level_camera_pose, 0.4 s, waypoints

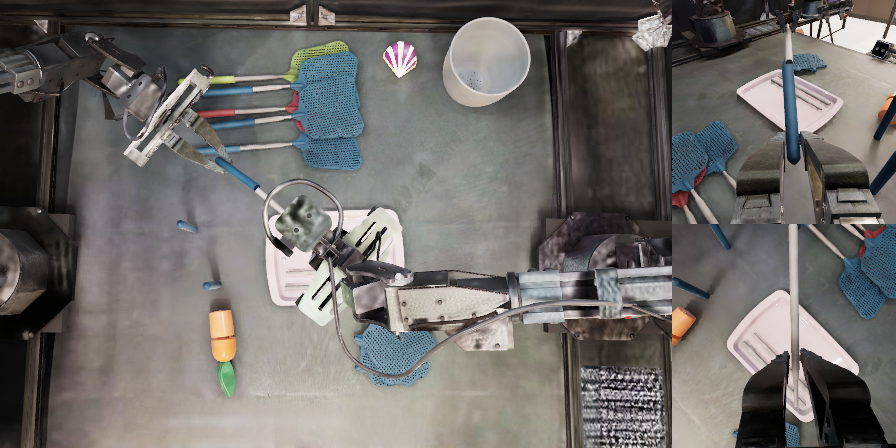R 11 690 35, -32 90 28, 65 0 76, 7. L -133 733 157, 74 27 -62, -64 0 -77, 11. Camera 854, 4 99 10, 100 -4 0
R503672259468590528565500576007 L467683289574527438436500423011

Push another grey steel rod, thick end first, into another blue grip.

R503672259468590528565500576000 L467682289574527438436499423000
